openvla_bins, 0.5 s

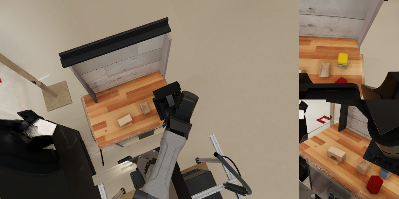R 76 28 885, -21 -44 87, 92 -39 3, 56. Camera 975, 0 -27 -96

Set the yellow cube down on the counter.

106 107 138 119 121 128 181
